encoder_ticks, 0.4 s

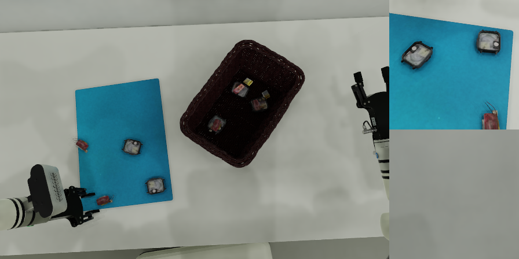R joints 12 114 -40 -15 132 84 -144, 419 -406 195, 97 8 21, 10 -99 -10, 60. L joints -17 -68 144 78 -115 -40 88, 245 253 35, 9 -49 -87, -98 -20 1, 35. Camera 158 14 912, 26 -3 -96, -13 -99 0
2183,3340,1598,1879,3554,3004,411,60,1852,1275,3688,2936,735,1597,3048,35

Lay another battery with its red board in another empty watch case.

2183,3340,1598,1879,3554,3004,411,60,1844,1263,3703,2946,754,1624,3021,34
